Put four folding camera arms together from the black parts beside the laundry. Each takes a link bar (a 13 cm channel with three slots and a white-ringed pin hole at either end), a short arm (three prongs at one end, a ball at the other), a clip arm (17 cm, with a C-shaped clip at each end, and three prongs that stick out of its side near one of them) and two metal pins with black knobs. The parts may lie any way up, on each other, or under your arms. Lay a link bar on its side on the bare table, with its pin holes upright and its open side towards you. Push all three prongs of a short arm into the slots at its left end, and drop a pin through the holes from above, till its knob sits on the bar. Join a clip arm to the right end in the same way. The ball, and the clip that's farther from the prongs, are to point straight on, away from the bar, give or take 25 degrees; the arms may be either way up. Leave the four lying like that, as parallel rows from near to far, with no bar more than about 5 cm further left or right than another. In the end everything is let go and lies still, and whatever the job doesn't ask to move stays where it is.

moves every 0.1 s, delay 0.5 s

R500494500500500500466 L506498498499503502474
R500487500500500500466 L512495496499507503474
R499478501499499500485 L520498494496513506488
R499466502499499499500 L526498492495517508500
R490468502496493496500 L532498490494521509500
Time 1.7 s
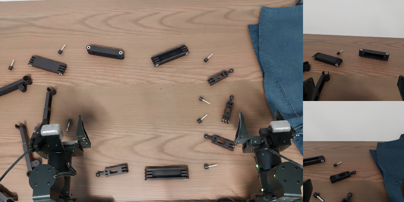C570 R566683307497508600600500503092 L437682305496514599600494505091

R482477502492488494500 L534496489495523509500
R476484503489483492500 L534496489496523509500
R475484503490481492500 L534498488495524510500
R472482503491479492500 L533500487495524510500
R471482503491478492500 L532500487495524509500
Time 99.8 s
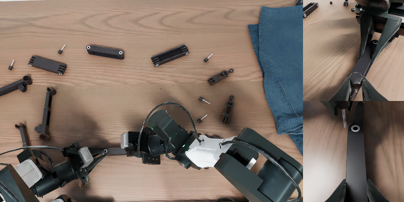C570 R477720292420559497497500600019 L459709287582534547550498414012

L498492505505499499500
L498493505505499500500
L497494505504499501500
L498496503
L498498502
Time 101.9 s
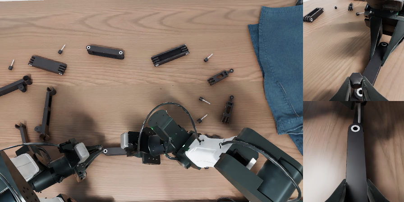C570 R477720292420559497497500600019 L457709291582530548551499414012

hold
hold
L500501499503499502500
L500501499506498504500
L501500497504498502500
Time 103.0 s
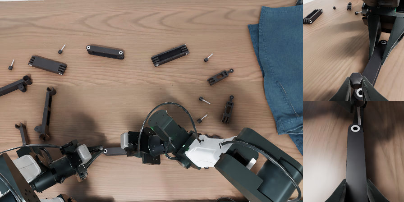C570 R477720292420559497497500600019 L457710291582531548549504413012

hold
hold
hold
hold
hold
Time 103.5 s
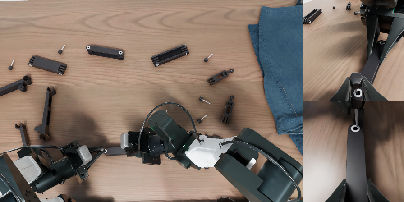C570 R477720292420559497497500600019 L458710290582530548550504413012

L499502500498500499500
L499504501496500498500
L498506502495500497500
L497506502494500496500
L496506504494500496500
L496508504494501497500
L497509503493501498500
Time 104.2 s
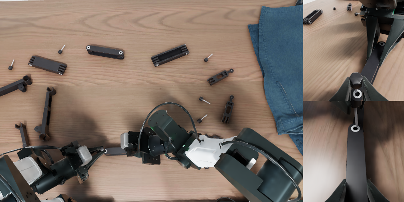C570 R477720292420559497497500600019 L458710290582530549550502414012

L497509503493502498500
L497507502495502499500
L498506502497502500500
L498505501499502502500
L498504501499502502500
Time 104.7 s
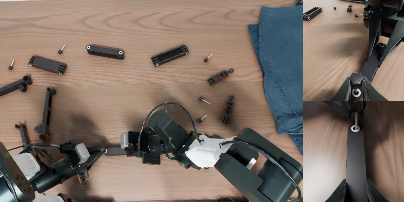C570 R477720292420559497497500600019 L458711290584527548551492415012

L498504501499502502500
L499504501499502502500
L499504501500502503500
L499503501
L498502501
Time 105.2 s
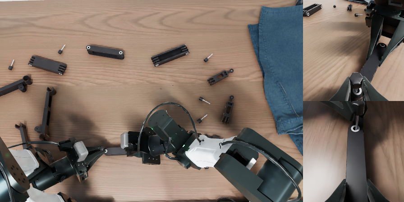C570 R477720292420559497497500600019 L458712291585526546551486415012

L498501502
L499501502
L499501502
hold
hold
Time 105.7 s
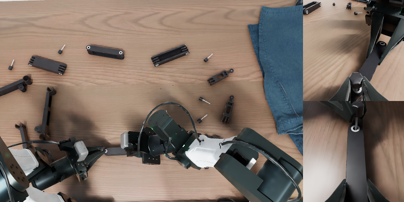C570 R477720292420559497497500600019 L458713290585527545550485415012

hold
L501503501499502499500
L504505502497504497500
L503507502495503496500
L501508502494502495500
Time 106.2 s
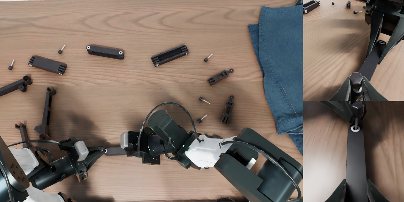C570 R477720292420559497497500600019 L458713290585528545550486414012

L501506501495501496500
L500505500
L500505499499502502516
L500505499500502502516
L501504498499501501509
L504503494
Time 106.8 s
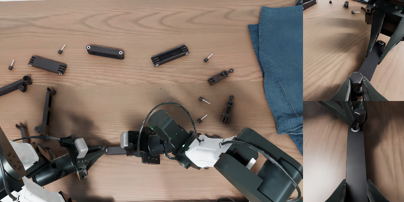C570 R477720292420559498498501600019 L458715291587526541547478414012

L504503494
L504503494497501499500
L498501492497495499500
L493500490496490499500
L493500490496489499500
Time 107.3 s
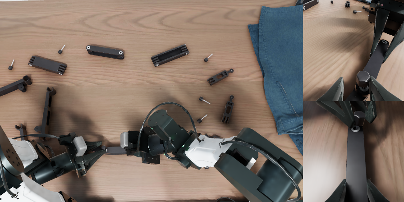C570 R477720292420560498498500600019 L457715293587526541547480414028

L493499491496490500500
L493499492496490500500
L492498494497490499500
L493496495498490499500
L492495496499490499500
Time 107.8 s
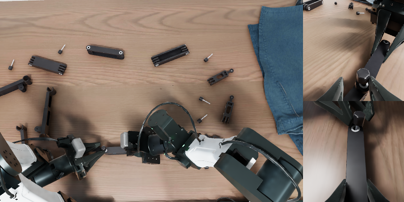C570 R477720292420560498497500600019 L456715292585526546551479417028

L492495496499490499500
L495494497500492498500
L498494498501495499500
L500494499502497499500
L500494500502498499500
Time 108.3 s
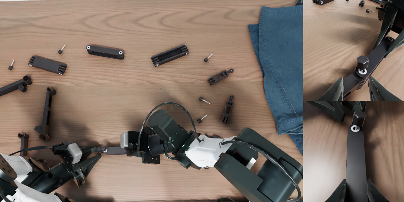C570 R477720292420560498497499600019 L453716289579529555561476425028

L501494500502498498500
L501494500502497498500
L500494501502497499500
L500494502502498499500
L499495503
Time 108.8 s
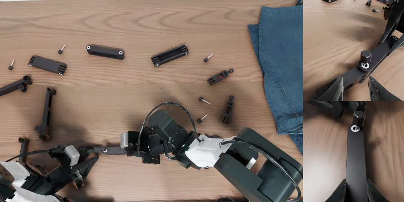C570 R477720292420559498497499600019 L451716288575530559566475429028

L500497502
L500498501
hold
hold
hold
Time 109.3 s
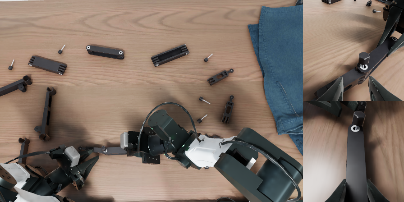C570 R477720292420559498497500600019 L451715288574529560567477429028

hold
L496497502501499502500
L491494504503499504500
L489490504503499505500
L488489504504500505500
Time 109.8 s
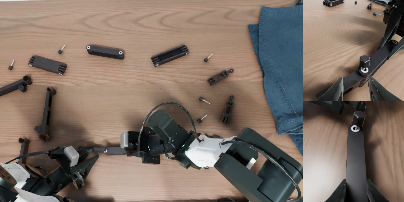C570 R477720292420559498497500600019 L451715288574528561567476430028

L486486506505501508500
L485485506507502511500
L492486502500505506500
L501489496493508499500
L504495495488508497500
L503499496486508498500
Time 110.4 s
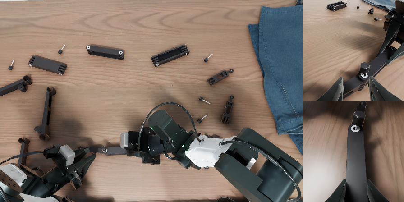C570 R477720292420559498497500600019 L450710288573527563568474432028

L502500497484507498500
L501500497482506497500
L501500497481506497500
L500500498481506497500
L501500498481505498500
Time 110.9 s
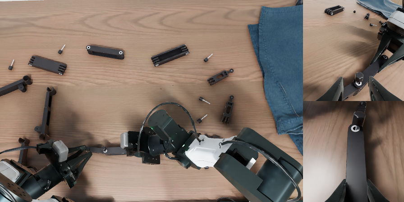C570 R477720292420559498497500600019 L449704288576528559565466432028

L501500497480505499500
L502500497480504499500
L501501498480504499500
L501502499479504500500
L500502500479503500500
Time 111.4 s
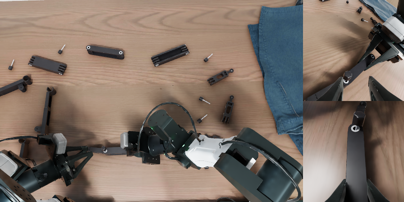C570 R477720292420559498497500600019 L450702287582532548557446438028

L500502500479502501500
L500502500479502501500
L500502500479502502500
L500502500479501503500
L500503500479501503500
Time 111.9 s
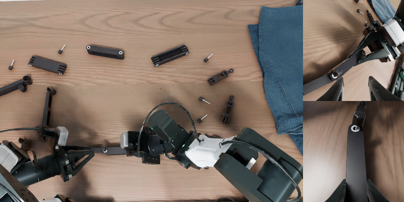C570 R477720292420559498497500600019 L452701287585538536552429452028

L499502501479500504500
L499502501480500505500
L499502501480500505500
L499501501480499506500
L499501501480499506500
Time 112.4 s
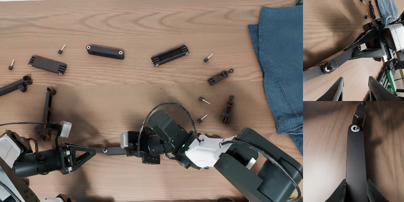C570 R477720292420559498497500600019 L453700287587544524550418472028

L499501501480499507500
L499502502480498507500
L498502502481498508500
L498502501481497508500
L499502502481497509500
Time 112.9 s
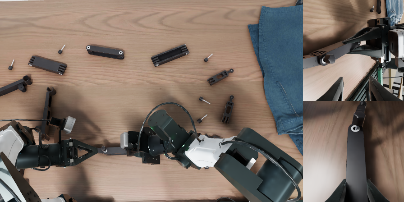C570 R477720292420559498497500600019 L454700287586550513551414494028

L499502502481497510500
L498501502481496510500
L498501502482495511500
L498501502482495511500
L498501503483495512500
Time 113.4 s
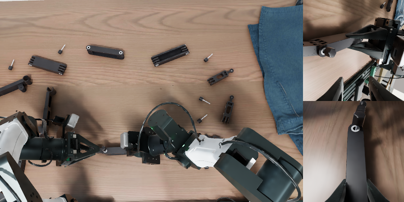C570 R477720292420559498497500600019 L456700287583556503554418517028

L498501503483494513500
L498501503484494513500
L497502503484493513500
L497503503485493514500
L497504503485493514500
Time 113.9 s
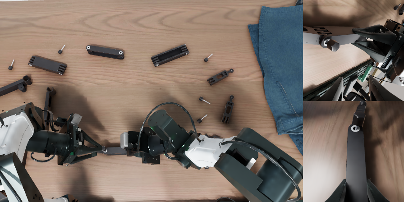C570 R477720292420559498497500600019 L457700287578562494559429539028

L497505504486492515500
L497506505487491515500
L497507505487491516500
L496507506488491516500
L496507507489491517500
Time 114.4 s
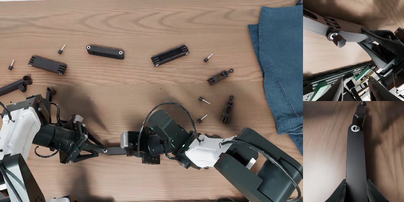C570 R477720292420559498497500600019 L458700287572568486562447558028

L495510507491491515500
L494512507494493512500
L493513506495494510500
L494514504495496509500
L495515501495497508500
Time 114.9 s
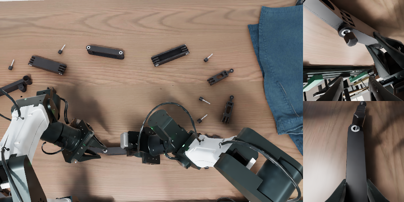C570 R477720292420559498497500600019 L460701286564574479560468573028

L496515500495498508500
L496516498495498508500
L496513497495499507500
L496510496496500505500
L496508497497502505500
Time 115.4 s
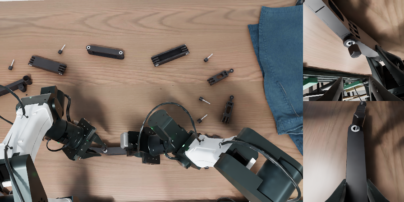C570 R477720292420559498497500600019 L459704289560578480555479581028

L496508498498502504500
L496508499499502504500
L496508499499502504500
L497506498499502504500
L498504498499502503500
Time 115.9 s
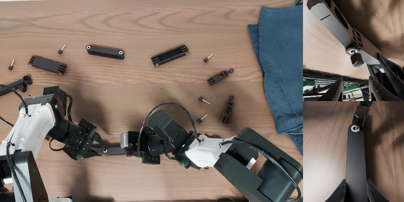C570 R477720292420559498497500600019 L459706289558579480552483584028

L499502499
hold
hold
hold
hold
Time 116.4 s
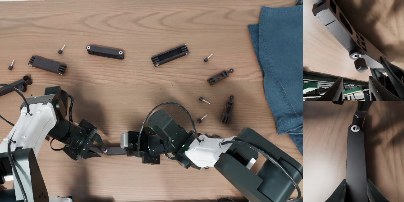C570 R477720292420559498497500600019 L459708289555581478553486583028

L503502504498502499500
L505504507497503499500
L505504511498504499500
L504501513500503500500
L501502512499502500500
L500503511498501499500
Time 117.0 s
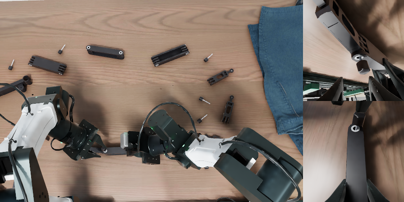C570 R477720292420559498497500600019 L458709288554581477554488583028

L499504509497500499500
L499503507498500499500
L499500508500500499495
L499498508501500500495
L499497508502500500494
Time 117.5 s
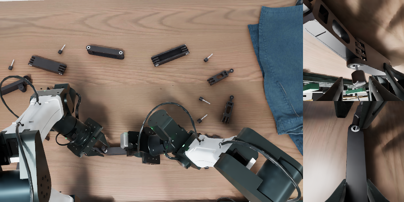C570 R477720292420559498497500600019 L460712290553579470557493581028

L499496508502500500494
L499496507502500500494
L499496507502500500494
L500497505501500499494
L500498504501500499495
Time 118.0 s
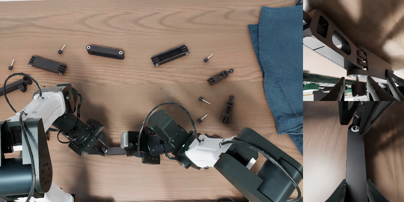C570 R477720292420559498497500600019 L460714290554577466558496582023

L500498504501500499495
L500498503501500499495
L501498503502500499495
L501498503502500499507
L501499503
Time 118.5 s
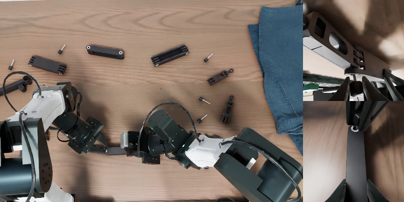C570 R477720292420559498497500600019 L460713291553578466558496582014

L501499503
L501499503
L501499503
L501499503
L501499502
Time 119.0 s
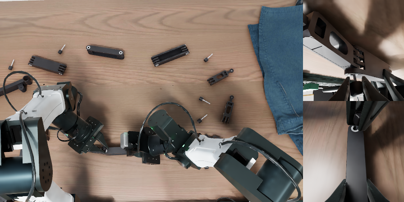C570 R477720292420559498497500600019 L460713291553577466558497582013

L501499502
L501499502
L501499502
L501498502
L501498501
L501499501
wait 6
L502496498503501502500
L504493495507501505500
L501496496506499506500
L498502496502497507500
L498503495500496505500
L498500495502497504500
L498496495504499504500
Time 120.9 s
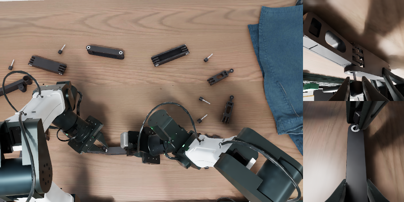C570 R477720292420559498498500600019 L460712291552579468559494581013

L498496495505499503500
L497497491502500504500
L496500486500500505500
L496505484496500505500
L496509483494500505500
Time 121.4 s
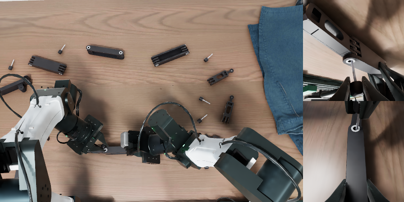C570 R477720293420559498498500600019 L460709292550583476557489581013

L495513482492499505500
L495513482492499505500
L495513481491499505500
L495514481491500505500
L495512486493500505500
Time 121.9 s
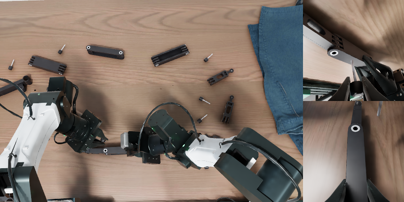C570 R477720292420559498497499600019 L461703295551585488557477579013

L495509491495500504500
L496506494497500503500
L497504496497500502500
L499503498
L500502499
hold
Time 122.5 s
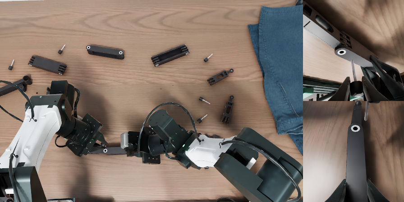C570 R477720292420559498497499600019 L461705292549586485557482580013

hold
hold
L498501500503500496500
L496503500505500492500
L496503500507501490500
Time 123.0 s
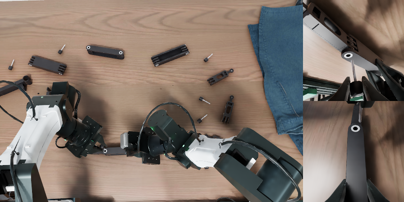C570 R477720292420559498497500600019 L460706291547587482557485581013

L498500503507501491500
L501498504506502494500
L502497504505502495500
L502498504504501496500
L501498504504500497500
L501498504504500497500
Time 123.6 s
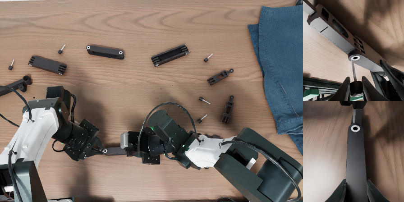C570 R477720292420559498497500600019 L458708289551585483556483581013

L501498503503500498500
L501498502
L500498502
L500498501
hold
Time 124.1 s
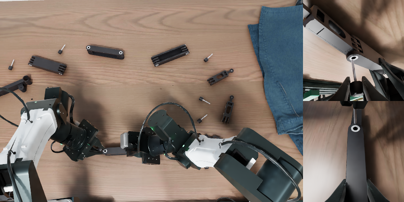C570 R477720292420559498497500600019 L459708289553583484557479580013

hold
hold
hold
hold
L502502499499501500500
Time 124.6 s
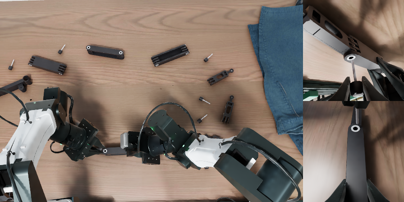C570 R477720292420559498497500600019 L459708290554583486556477579013

L504503498498502500500
L504503498
L503503498
L502502498
L502502498
L502502498
L502502498
L502503498
L501502499
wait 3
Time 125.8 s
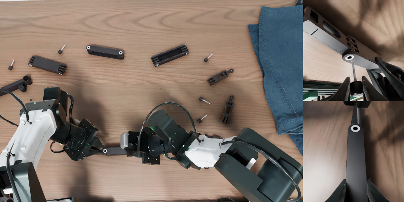C570 R477720292420559497497500600019 L459707290554583486557476579013

hold
L498499501501499500500
L496499502501498500500
L496499502
L497499501
L497499501
L497499502
L497499501
L497499502
L498499501
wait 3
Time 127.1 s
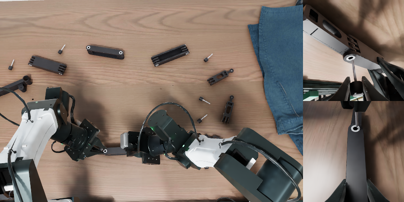C570 R477720292420559497497500600019 L459708290554583484557477579013

hold
L500501501499500500500
L500503501498500500500
L500505501497500500500
L500506502495500500500
L500507502495500499500
L500506504495500500500
L500508503495501500500
L499508505495501501500
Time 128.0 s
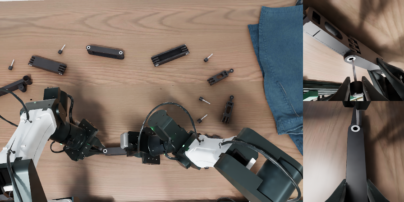C570 R477720292420559497497500600019 L459708290554583485556477580013

L499505505497501501500
L499503505
L498502505
L498502505
L498502505
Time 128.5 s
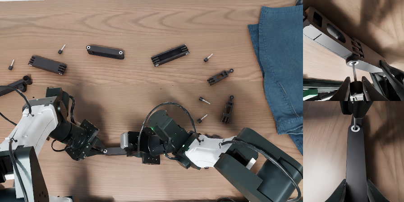C570 R477720292420559497497500600019 L459710289556580480555482581013

L498502504
L498501504
L498500503
L499500503
L499500503
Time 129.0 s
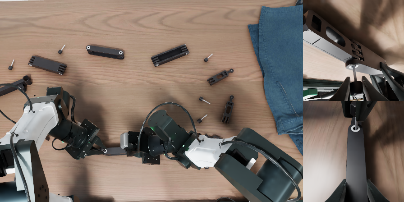C570 R477720292420559497497500600019 L459711290557580478555483582013

L498500503
L498500502
L499500502
hold
hold
L499503503499499500500
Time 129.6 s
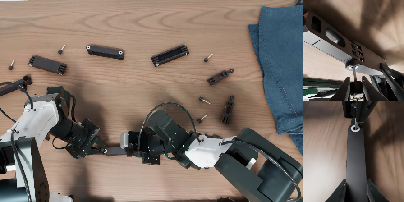C570 R477720292420559497497500600019 L459711290556579477556484582013

L497507504496499500500
L498510504494499499500
L498512503494499499500
L498512503496499500500
L499510503
L498509503
L498509503500499500515
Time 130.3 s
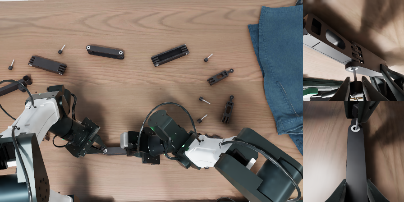C570 R477720292420559498497500600019 L459712291556579475556487582013

L498509503500499500515
L500505498498499499508
L503500490496499498500
L503499490496499498500
L503499491496499498500
